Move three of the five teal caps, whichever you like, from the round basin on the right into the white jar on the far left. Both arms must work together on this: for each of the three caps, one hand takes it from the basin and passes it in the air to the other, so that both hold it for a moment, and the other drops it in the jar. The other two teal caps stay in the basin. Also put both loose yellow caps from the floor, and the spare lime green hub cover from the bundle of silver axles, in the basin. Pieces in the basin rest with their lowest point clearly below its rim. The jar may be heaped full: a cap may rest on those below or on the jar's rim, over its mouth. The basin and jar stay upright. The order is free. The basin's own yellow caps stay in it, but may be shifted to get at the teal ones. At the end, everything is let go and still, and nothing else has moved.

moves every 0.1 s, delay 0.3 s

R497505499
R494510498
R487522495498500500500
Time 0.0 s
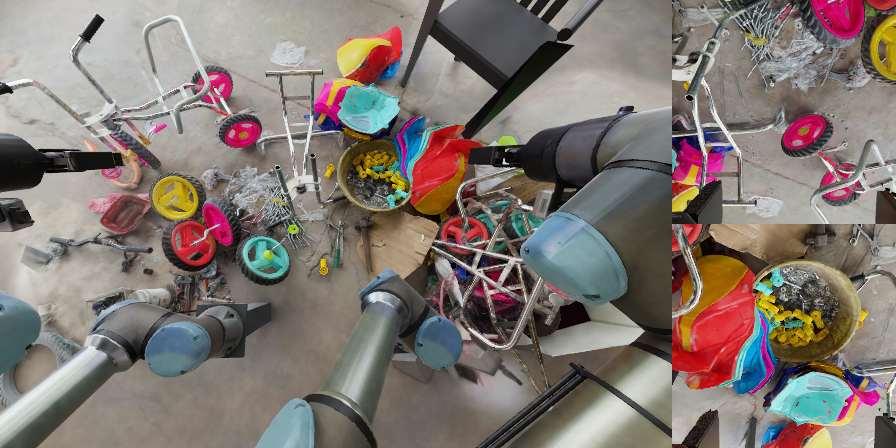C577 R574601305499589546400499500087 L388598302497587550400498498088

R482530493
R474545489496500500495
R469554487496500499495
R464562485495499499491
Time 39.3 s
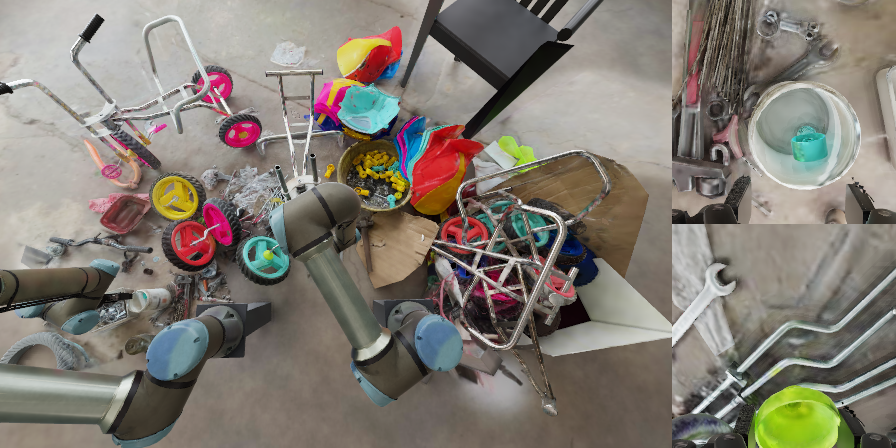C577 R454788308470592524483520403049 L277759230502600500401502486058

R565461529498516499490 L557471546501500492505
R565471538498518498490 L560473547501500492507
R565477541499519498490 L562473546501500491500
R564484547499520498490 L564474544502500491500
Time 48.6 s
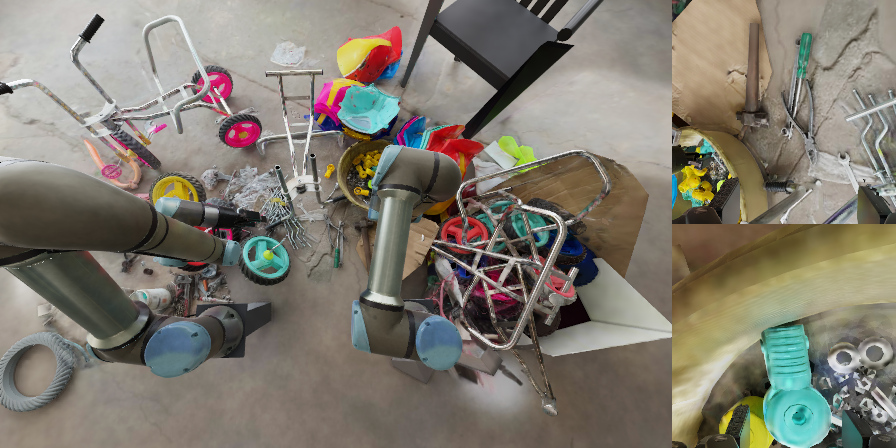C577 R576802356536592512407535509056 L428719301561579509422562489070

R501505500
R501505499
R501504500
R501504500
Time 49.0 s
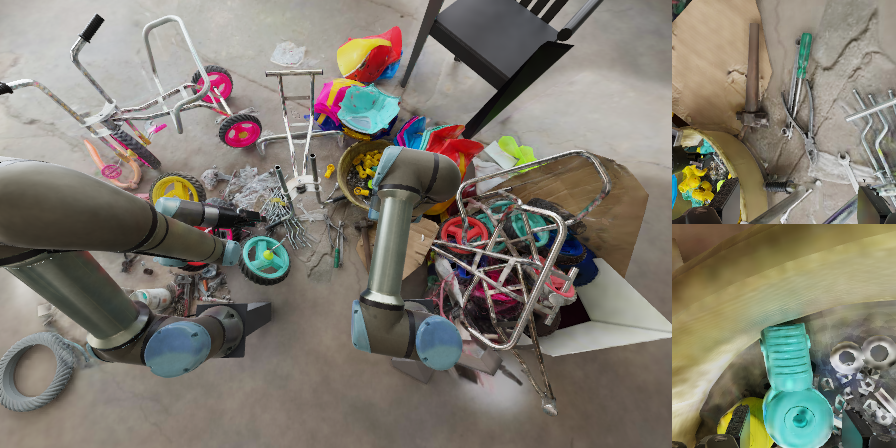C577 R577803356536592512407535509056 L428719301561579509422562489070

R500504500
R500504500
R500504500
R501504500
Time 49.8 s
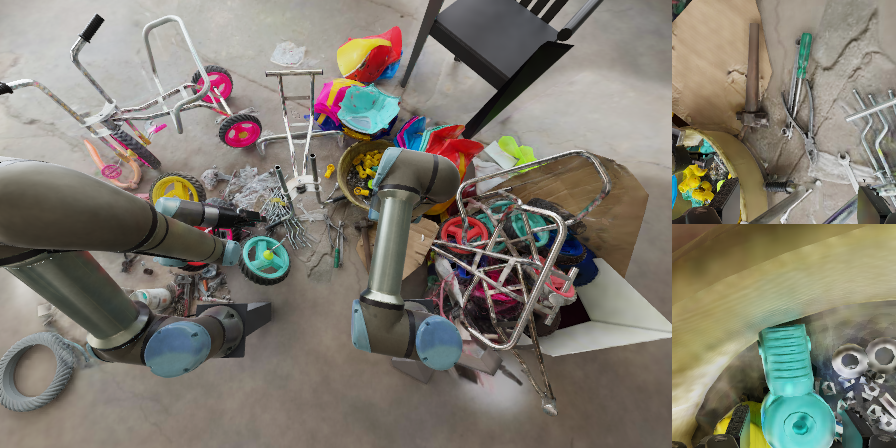C577 R578805356536592512407535509056 L428719301561579509422562489070

R500503500
R500503499499499500460
R499502500500499500460
R499502499500500500460
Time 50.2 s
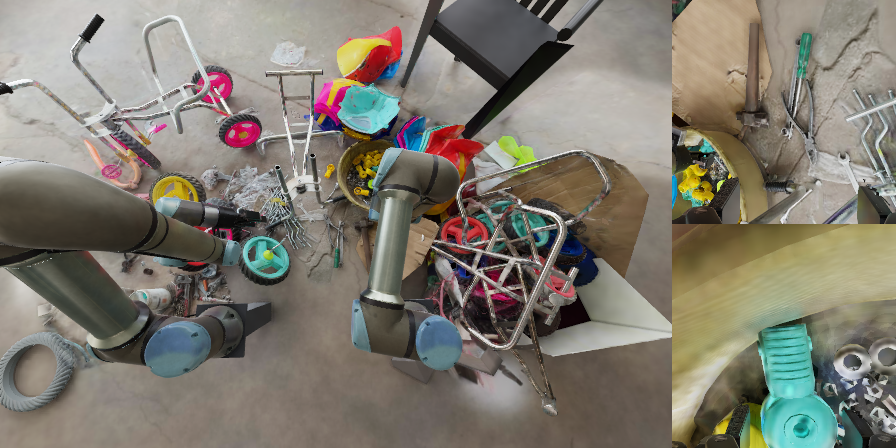C577 R578806356536592512407535509056 L428719301561579509422562489070

R499501499500500501460
R499501499499500501460
R499501499499500501460
hold
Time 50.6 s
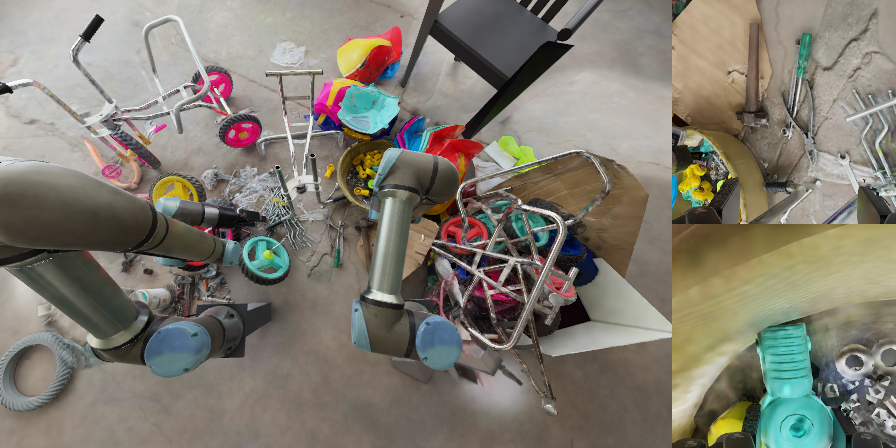C577 R578806356536592513407536509042 L428719301561579509422562489070

hold
hold
hold
hold
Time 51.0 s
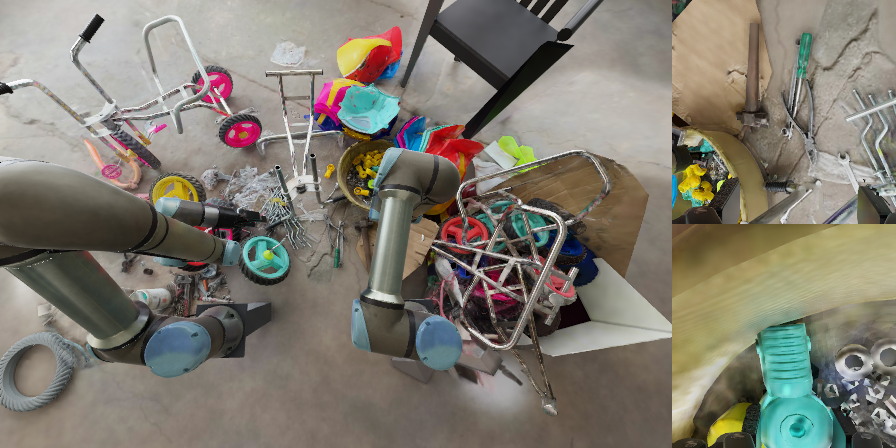C577 R578806356536593512407535509042 L428719301561579509422562489070

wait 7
R495491498
R491481496
R483462494
R479451492
R471442488502509508490
R466443484504519517490
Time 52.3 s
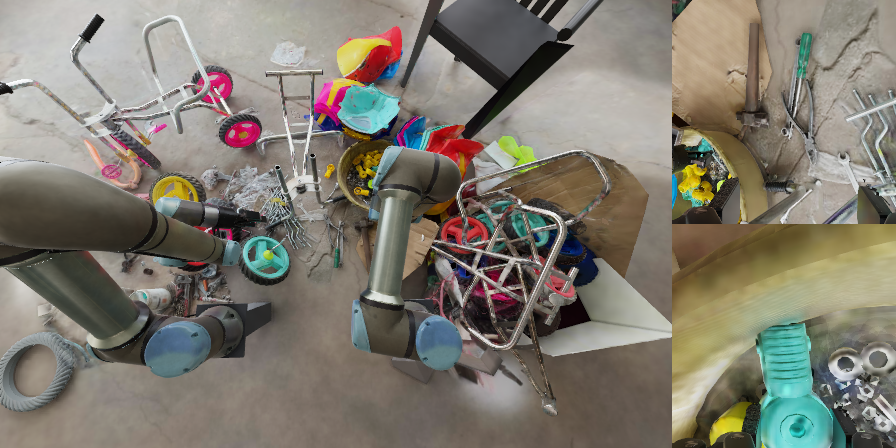C577 R575801355535593512407535508042 L428719301561579509422562489070

R460444480503528524490
R457447477502529525490
R452451474499530525490
R447454471498530525490
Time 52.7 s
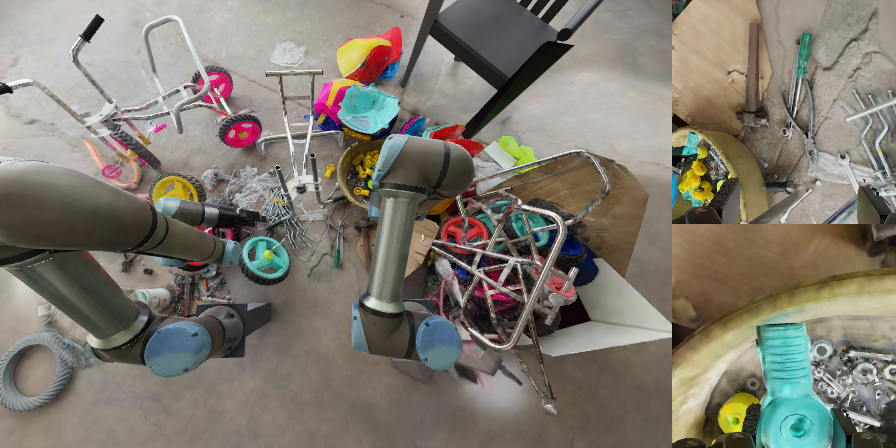C577 R563781349521597509406518527042 L428719301561579509422562489070

R447462472494530524490 L510496502
R449467473493530523490 L520491504501500499500
R450473474490529522490 L540484508501500498500
R448475472489529522490 L551480510501500497500
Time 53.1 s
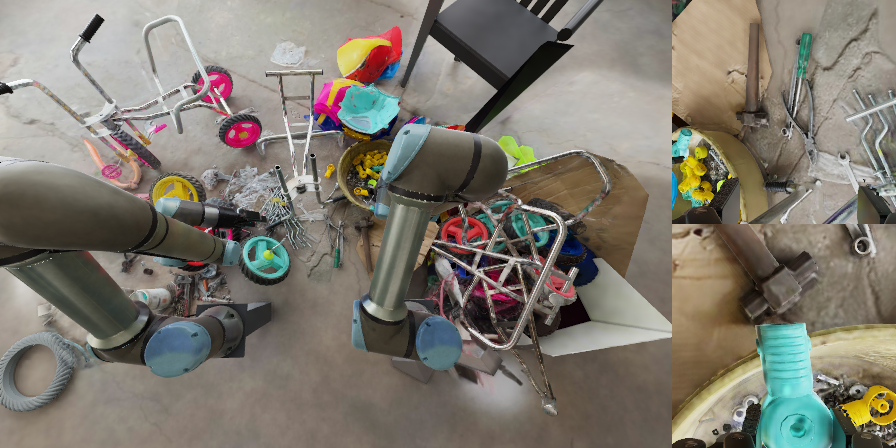C577 R545764338492600503421492561042 L428719301561579508422562488070

R445478471486528522490 L566484512500500496500
R444479470485528522490 L571490513501500495500
R442481470482527521490 L573509513501500495500
R441482469481526521490 L570522512501500496500
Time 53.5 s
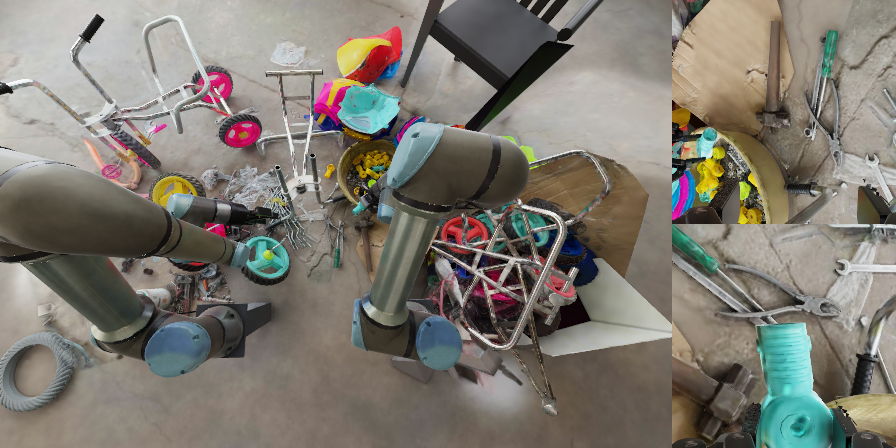C577 R526755328465594497452485586042 L445713304564577509424564489070

R446484472481521518490 L560536509500500496500
R453487474483518515490 L552539507500500497500
R467491482487512510490 L535534504
R476494487491509508490 L526525503500500498500
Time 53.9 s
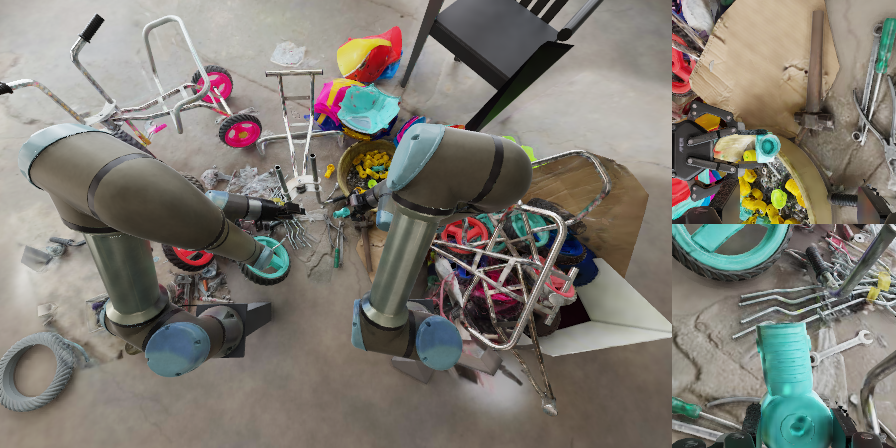C577 R506748317440580492485498599042 L471719309568573510428569490070

R488497494496503504490 L512512502
R494499496 L506505501
hold
hold
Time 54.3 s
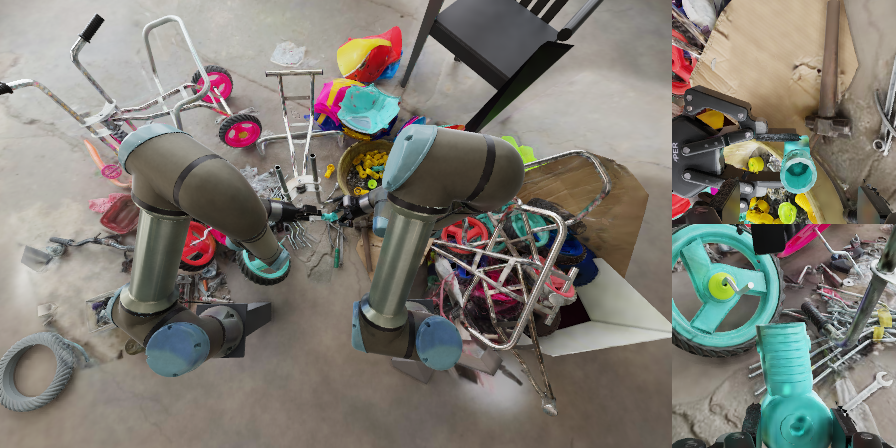C577 R496746312431572490497510599042 L481729310570571510430571490070

hold
L503504500
L506509500
L508512500
L505509500
L505508501500500500489
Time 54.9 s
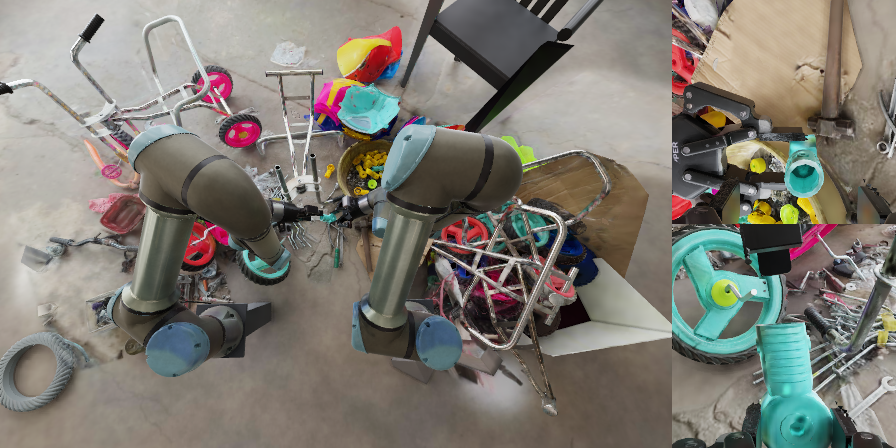C577 R496746312431572490496511599042 L482731310570571510430571490070

L505507501500500500489
L507508501500500500489
L506507500
L505507501
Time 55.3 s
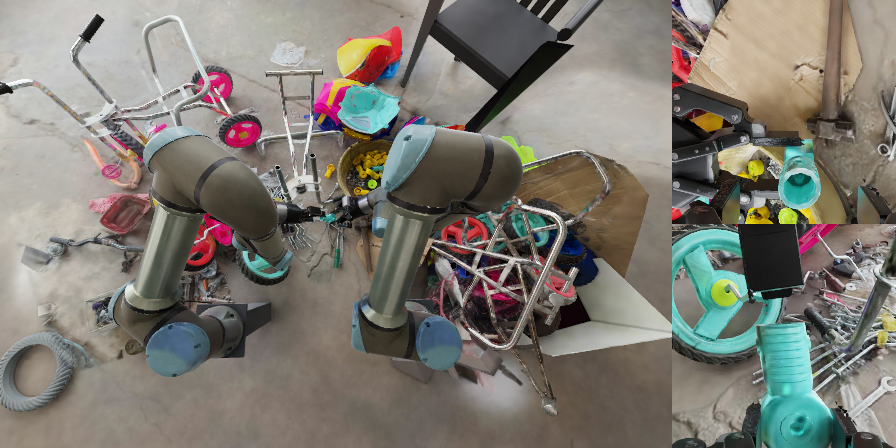C577 R496746312431572490496510599042 L484734310570571510430571490060

L504506501
L504505501
L504505500
L503505500
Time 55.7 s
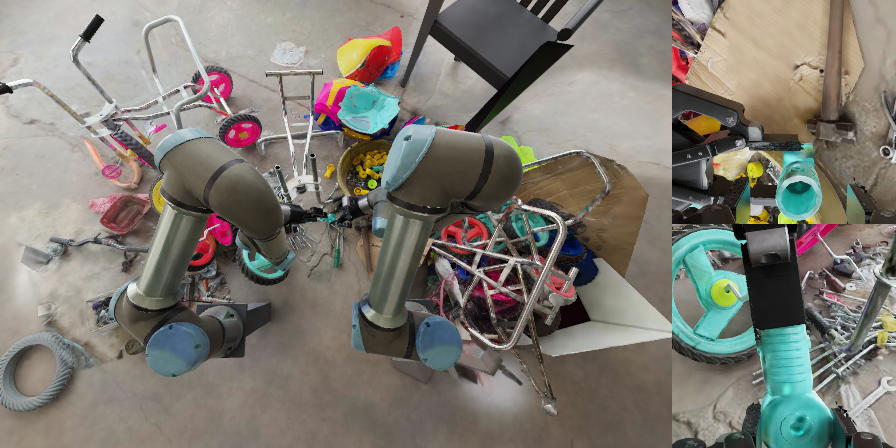C577 R496746312431572490496510599042 L486736310570571510430571490059

L502504500
L502503500500500500489
L502502501500500500489
L503503501500500500490
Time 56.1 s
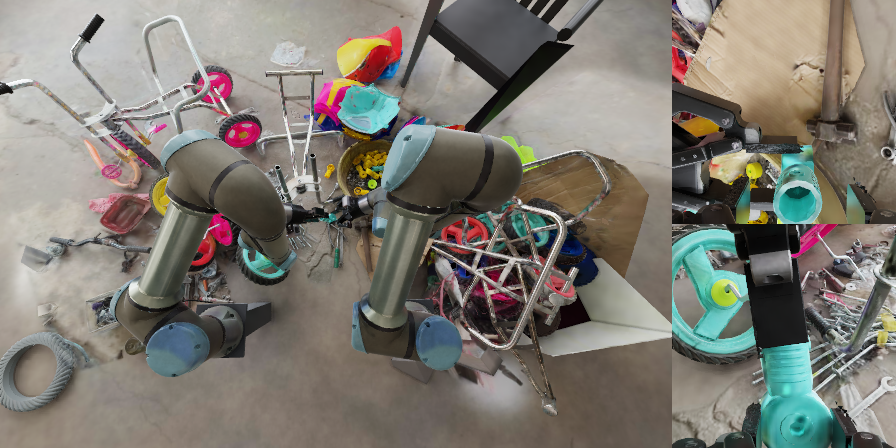C577 R496746312431572490496510599042 L487737310570571510430571490059

L502503501
L502504500
L502503500
L502503500
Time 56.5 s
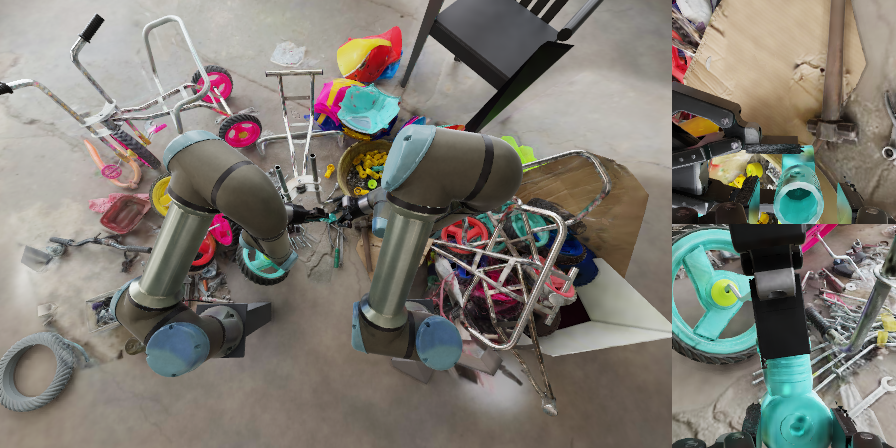C577 R496746312431572490496510599042 L488738311570571510430571490049

L502502500
L502502501
L502502501
L502503500
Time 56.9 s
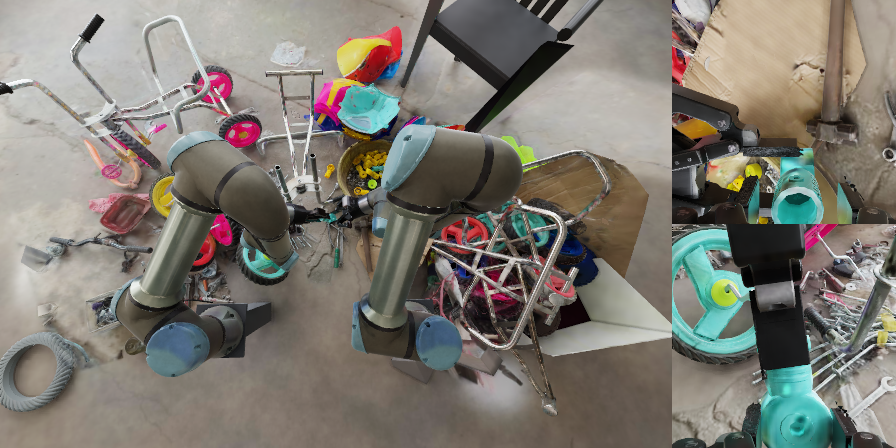C577 R496746312431572490496510599042 L489739311570571510430571490049

L502503500
L502503500
L502503501
L501502500500500501460
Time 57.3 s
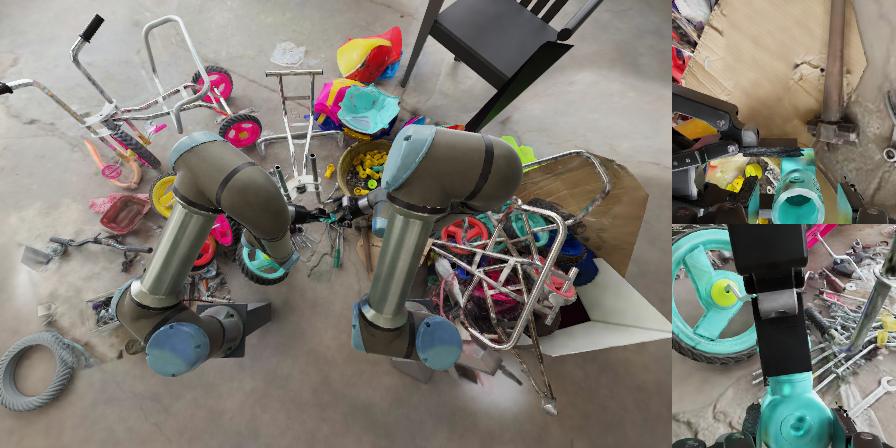C577 R496746312431572490496510599042 L490740311570571510430571490049

L500501500500500500460
L500500500500500500460
L500500500500500500466
L499501500500500501475
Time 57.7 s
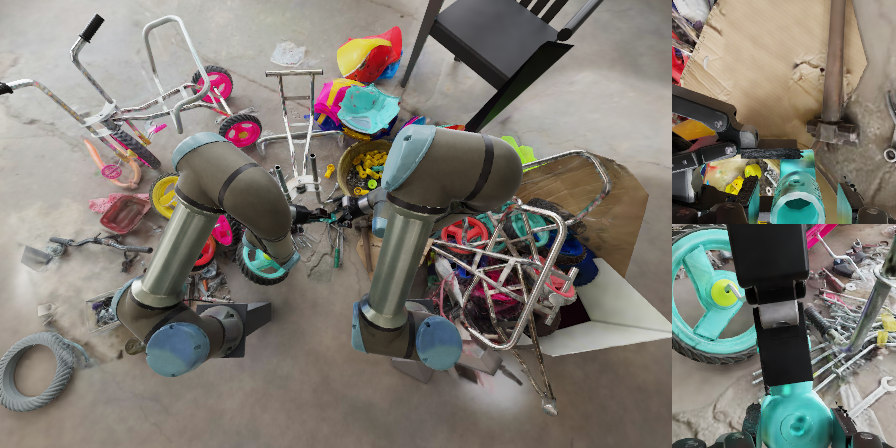C577 R496746312431572490496510599042 L490740311570571510430570490034

L499501500500500501475
L499501500500500500475
hold
hold
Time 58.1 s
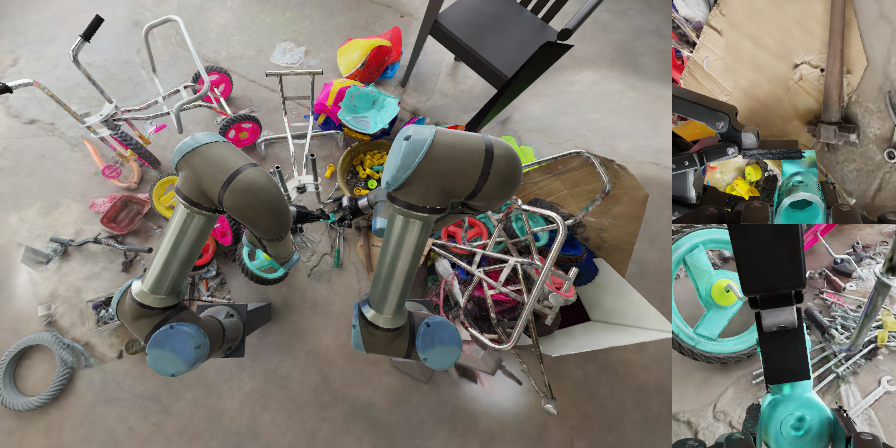C577 R496746312431572490496510599042 L490740311570571510430571490026

hold
hold
hold
hold
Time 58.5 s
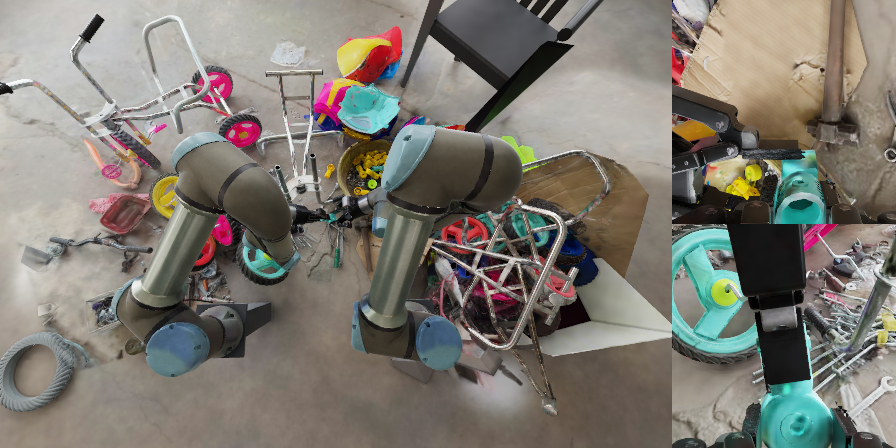C577 R496746312431572490496510599042 L490740311570571510430571490026

hold
hold
R500500500500501500518
R500500500500501500518
R500500500500500500518
R501501500500500500512
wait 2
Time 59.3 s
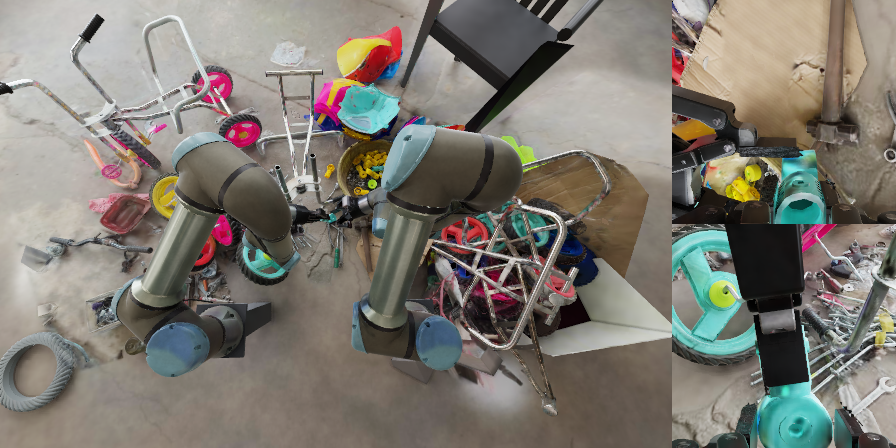C577 R496745312431572490497510599059 L490740311570571510430571490026

hold
hold
hold
hold
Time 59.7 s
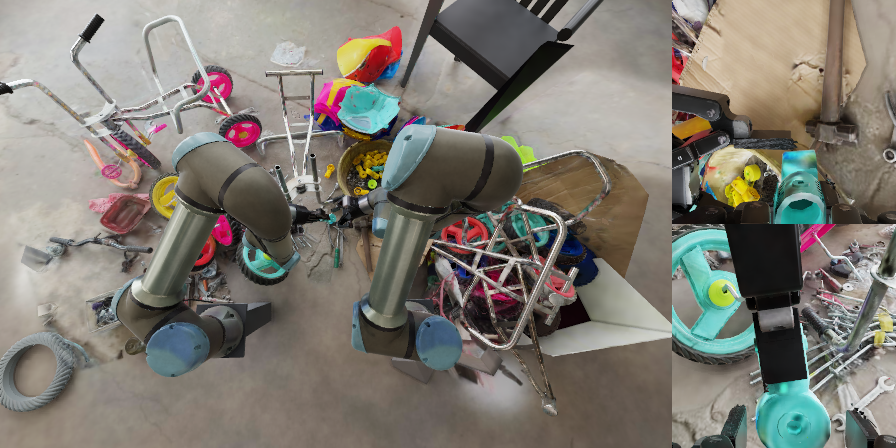C577 R496746312431572491497510599059 L490740311570571510430571490026

hold
R507493502 L492492499
R514486504 L485484498
R519482515503496497500 L468473495
R518485524506493495500 L459468494
R517489543511487491495 L441471490500500503490
R516492554513484489495 L433477489500500506490
R516494569516478485490 L424487487499500508490
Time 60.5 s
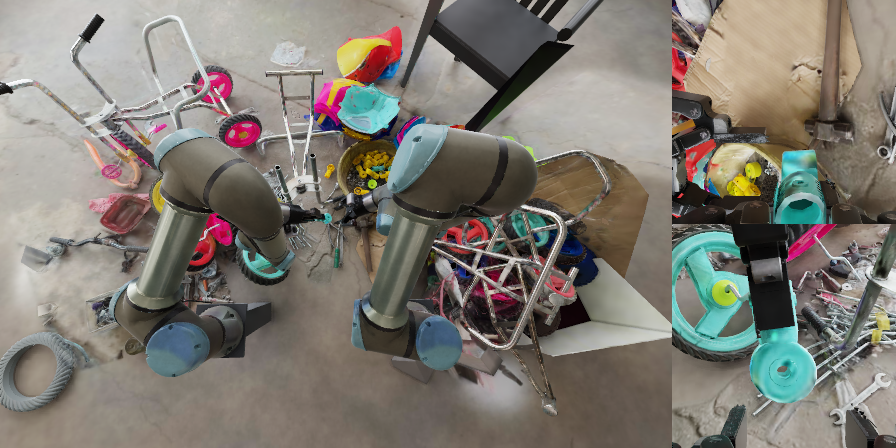C577 R501741316433574490493508599059 L480733309570571510430571490026

R516495574516475483495 L424491487499500507490
R514497578516471482490 L423495486499500507490
R511499576515470481495 L424495485499500507490
R505504574512470482493 L423495486499500508490
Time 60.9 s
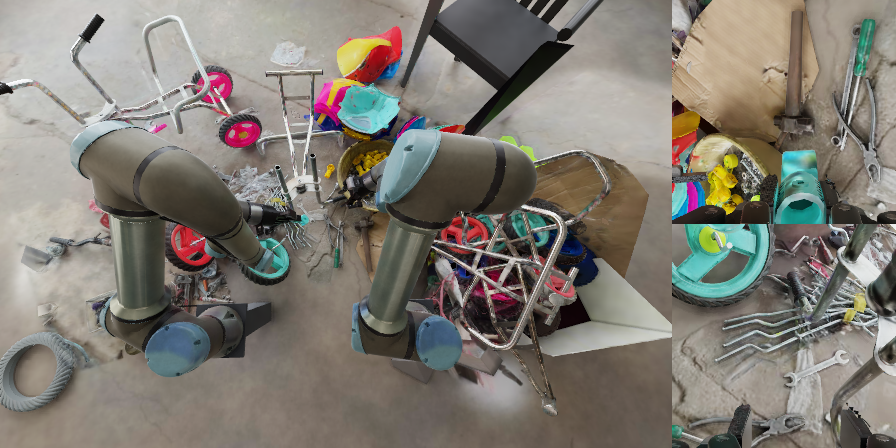C577 R507739338449585490470493595049 L455727305564576509424565489026

R501507574510472483500 L423495486499500508490
R491514573507473485500 L422495486500500508490
R484519570506473485500 L423496485500500508490
R474530563504471484500 L423498484499500508490
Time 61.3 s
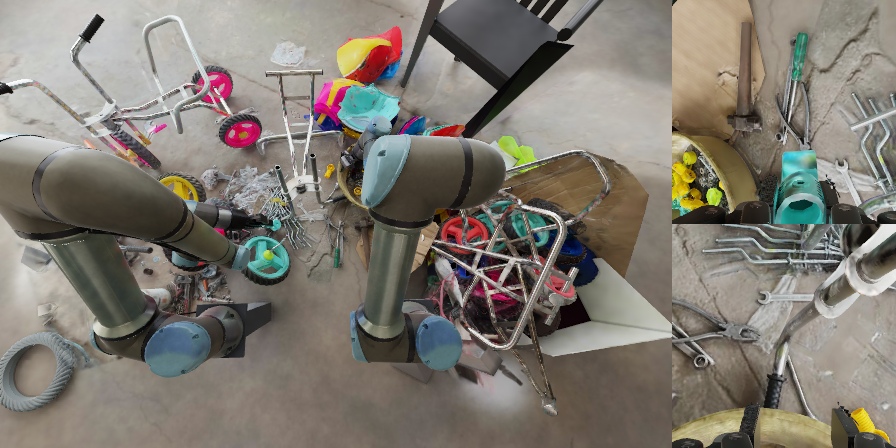C577 R510740366474596490436490576042 L427725299556582507419557488026

R471537557503470483500 L424499483499500508490
R468549545501476486500 L424500482499500508490
R469557535500483490500 L424501480500500508490
R472567520499492494500 L424503479499500508490
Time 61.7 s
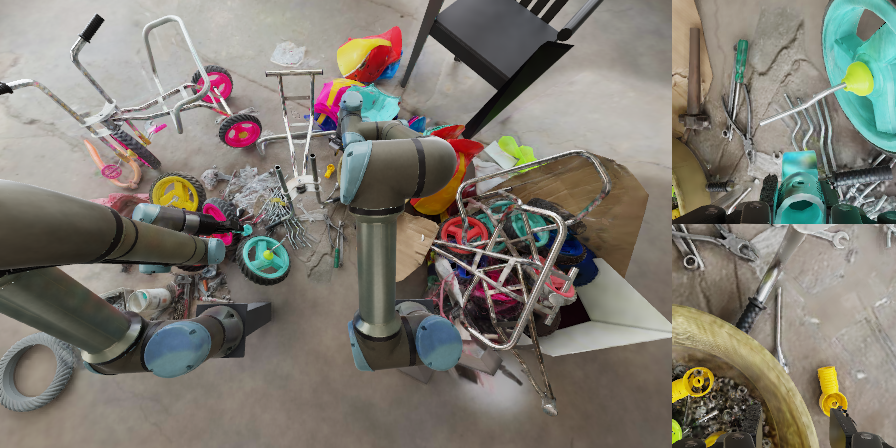C577 R503749389496599491412501548042 L399725293548587506413549487026

R475570512499496496500 L425505478499500508490
R480567502 L425507477499500508490
R483561499 L426508475499500509490
R488544498 L427510474499500508490
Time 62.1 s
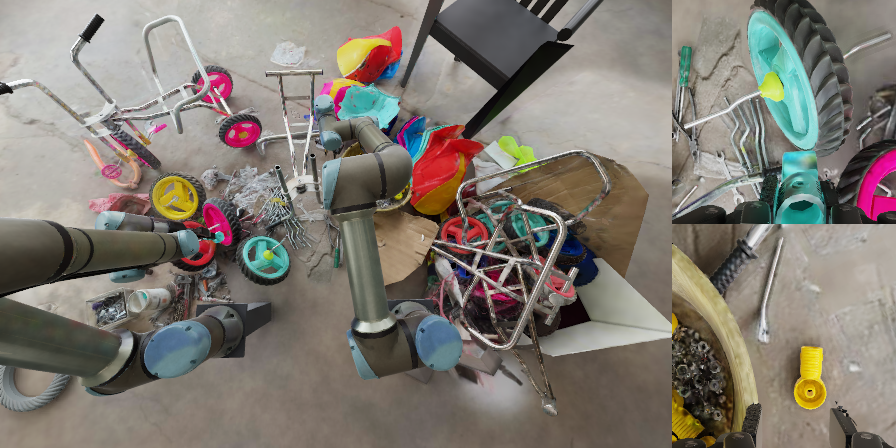C577 R492771399508599490407511535042 L372726286539592505409540487026

R490532500500500499500 L428512472499500508490
R495515500 L428515470499500507490
R497506500 L429516469499500508490
L431518468498500508490
